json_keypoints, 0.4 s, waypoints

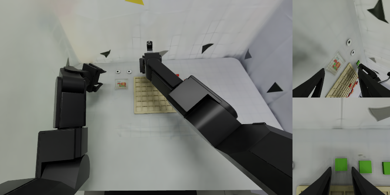R 699 9 32, 52 3 -85, 6 -100 0, 35. L 600 232 80, 60 -36 -71, 62 -36 70, 59. Base. Camera 220 24 555, 50 0 -87, 0 -100 0
{"right": {"points": [636.6, 5.6, 134.4, 697.4, 36.4, 31.8, 700.7, -18.7, 32.1]}, "left": {"points": [527.6, 274.7, 165.5, 624.5, 217.9, 107.8, 575.8, 246.0, 52.3]}, "base": [0.0, 0.0, 0.000]}

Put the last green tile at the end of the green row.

{"right": {"points": [586.3, -70.3, 173.6, 647.1, -28.9, 70.7, 651.1, -108.7, 72.0]}, "left": {"points": [527.8, 274.5, 165.7, 625.0, 217.5, 108.3, 575.7, 245.8, 52.3]}, "base": [0.0, 0.0, 0.003]}
